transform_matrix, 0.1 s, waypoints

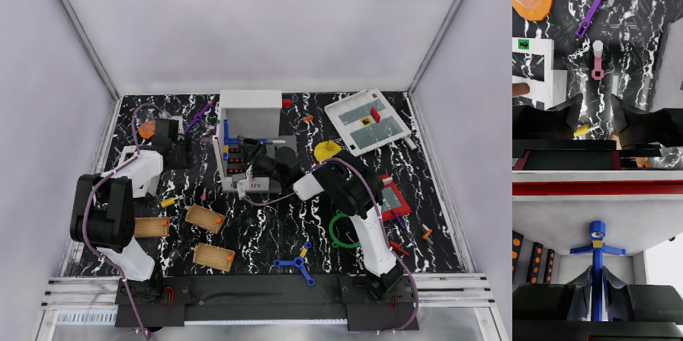R 419 71 130, 50 87 -1, 1 1 100, 18. L 388 272 69, 61 3 -79, 4 -100 -1, 55. Camera -183 11 959, 52 1 -86, 0 -100 -1
right matrix: -0.867 0.012 0.499 0.419 0.499 0.007 0.867 0.071 0.007 1.000 -0.011 0.130; gripper: 0.018
left matrix: 0.789 0.042 0.613 0.388 0.028 -0.999 0.033 0.272 0.614 -0.009 -0.789 0.069; gripper: 0.055

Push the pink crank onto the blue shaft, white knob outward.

right matrix: -0.864 0.012 0.504 0.415 0.504 0.006 0.864 0.081 0.007 1.000 -0.011 0.130; gripper: 0.000
left matrix: 0.767 0.035 0.640 0.399 0.026 -0.999 0.024 0.273 0.641 -0.002 -0.768 0.080; gripper: 0.054
